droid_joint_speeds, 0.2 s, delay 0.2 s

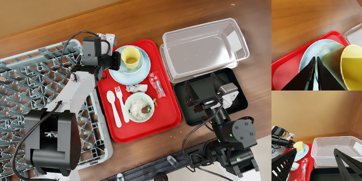R joints -1 1 1 -1 0 8, 243 -249 208, 100 1 -3, 1 -99 -15, 94. L joints -22 131 87 -7 21 1, 485 -31 51, 40 -58 -71, -56 -77 31, 8. Camera 161 -5 751, 21 -7 -97, -33 -95 -1

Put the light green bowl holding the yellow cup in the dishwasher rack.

[0.00, 0.00, 0.00, 0.00, 0.00, 0.00, 0.00, 0.00, -0.20, 0.08, -0.27, -0.04, -0.05, 1.00]
